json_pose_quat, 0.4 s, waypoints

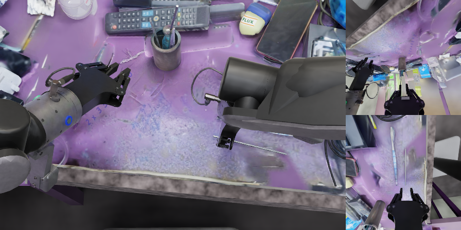R 367 -98 61, 3 3 -100, -96 27 -2, 26. L 433 89 195, 64 -44 -63, 55 83 -1, 15. Camera 151 9 851, 30 -1 -95, -1 -100 1
{"right": {"position": [0.367, -0.098, 0.061], "rotation": [0.021, -0.602, 0.798, 0.006], "gripper": 0.026}, "left": {"position": [0.433, 0.089, 0.195], "rotation": [0.409, 0.260, 0.865, -0.129], "gripper": 0.015}}

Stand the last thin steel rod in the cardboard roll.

{"right": {"position": [0.367, -0.099, 0.057], "rotation": [0.000, -0.611, 0.791, 0.002]}, "left": {"position": [0.433, 0.089, 0.202], "rotation": [0.408, 0.263, 0.864, -0.131], "gripper": 0.014}}
